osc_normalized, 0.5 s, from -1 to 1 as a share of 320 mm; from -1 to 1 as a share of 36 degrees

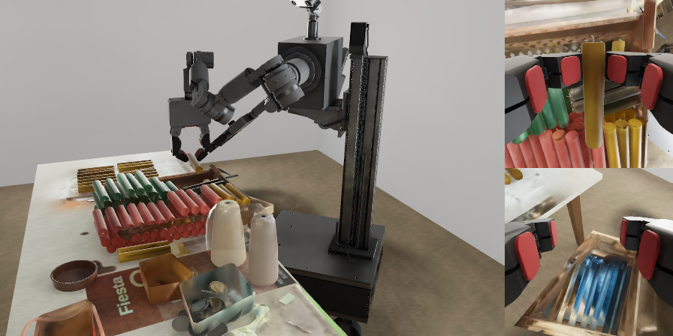R 707 -426 76, 75 -3 -66, -4 -100 0, 106. L 575 112 180, 9 -11 -99, -80 -61 -1, 3. Base. Head 44 48. Camera -382 1855 863, 33 -88 -34, -93 -36 0

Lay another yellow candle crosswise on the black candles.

[0.000, 0.000, 0.000, 0.000, 0.000, 0.000, -1.00, 0.003, 0.006, -0.078, 0.007, -0.005, 0.004, 1.00, 0.000, 0.000, 0.001, 0.000, 0.000]
